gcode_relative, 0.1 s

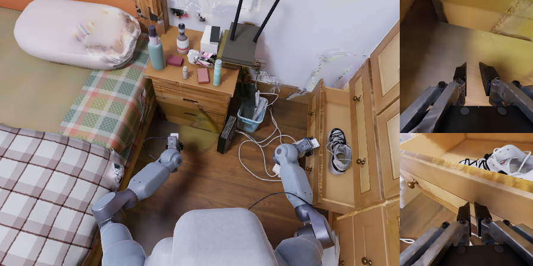R 560 -605 248, 37 -75 -54, -93 -35 -14, 8. L 659 132 150, 67 -3 -74, -4 -100 0, 20. Camera 27 38 1448, 47 -3 -88, -5 -100 1

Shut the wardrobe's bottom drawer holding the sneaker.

T1 G91 G1 X-4.9 Y-14.4 Z-0.1 A-0.5 B0.2 C-0.8 S8.7
T2 G91 G1 X0.0 Y0.0 Z0.0 A0.0 B0.0 C0.0 S19.8
